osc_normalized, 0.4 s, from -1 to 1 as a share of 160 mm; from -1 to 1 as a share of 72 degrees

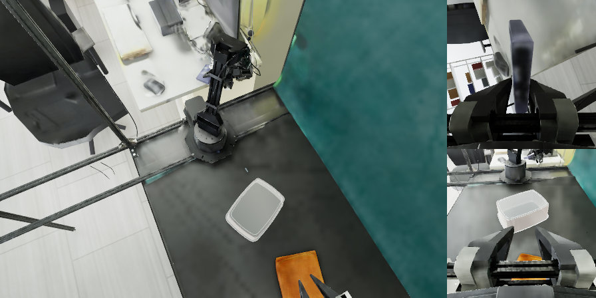R 33 -144 227, 2 96 -26, 100 -2 0, 28. L 110 738 47, -66 58 -47, 34 -33 -88, 18. Camera -153 5 1042, 16 35 -92, 91 -42 0

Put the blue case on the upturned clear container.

[0.000, 0.000, 0.000, 0.000, 0.000, 0.000, 0.10, 0.094, -0.364, 0.471, -0.008, -0.005, -0.147, 1.00]
